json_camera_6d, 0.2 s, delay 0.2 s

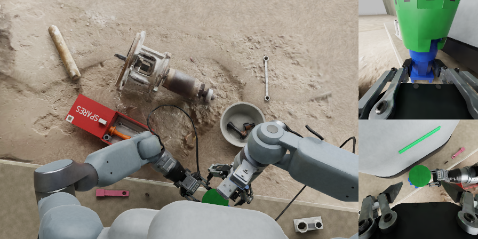R 122 217 1202, -30 54 79, -77 -62 14, 101. L 112 276 1356, 74 64 20, -62 77 -16, 44. Camera 1551, 0 -21 -98
{"right": {"position": [0.122, 0.217, 1.202], "rotation": [-0.567, 0.563, -0.601, -0.769, -0.624, 0.141], "gripper": 0.101}, "left": {"position": [0.112, 0.276, 1.356], "rotation": [0.257, 0.007, -0.966, -0.617, 0.771, -0.158], "gripper": 0.044}}

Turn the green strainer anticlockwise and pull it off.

{"right": {"position": [0.120, 0.222, 1.200], "rotation": [-0.545, 0.592, -0.593, -0.790, -0.600, 0.127], "gripper": 0.101}, "left": {"position": [0.111, 0.276, 1.356], "rotation": [0.256, 0.008, -0.967, -0.618, 0.770, -0.158], "gripper": 0.000}}
